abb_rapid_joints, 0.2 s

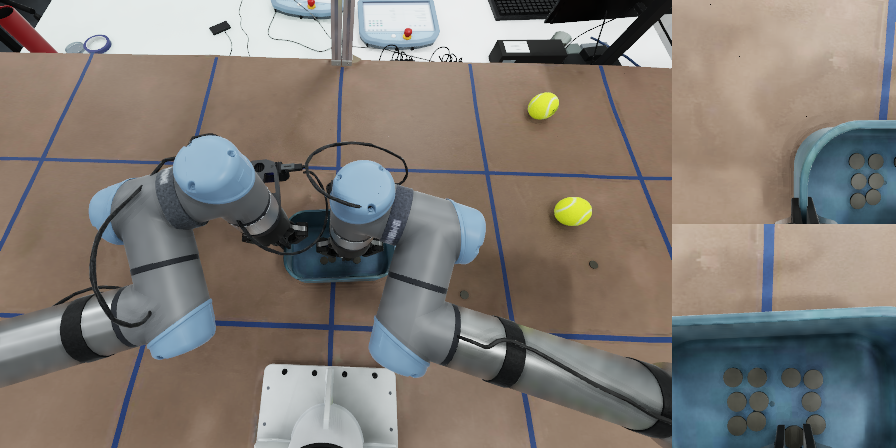R joints 22 -49 91 -89 105 73, 358 -37 39, 0 0 -100, 4 -100 0, 18. L joints -26 -123 -100 -97 -109 -78, 372 99 68, 1 -11 -99, 7 -99 11, 7. Camera 199 -14 647, 36 1 -93, 3 -100 0
T_ROB_R: MoveAbsJ [21.9,-48.8,91.3,-88.6,105.0,72.6], vmax, fine, tool0;
T_ROB_R: g_MoveTo 17.6;
T_ROB_L: MoveAbsJ [-25.8,-122.5,-100.3,-97.1,-108.9,-77.9], vmax, fine, tool0;
T_ROB_L: g_MoveTo 7.5;

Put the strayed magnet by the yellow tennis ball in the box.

T_ROB_R: MoveAbsJ [21.4,-48.8,89.5,-86.7,104.7,73.0], vmax, fine, tool0;
T_ROB_R: g_MoveTo 35.4;
T_ROB_L: g_MoveTo 0.0;
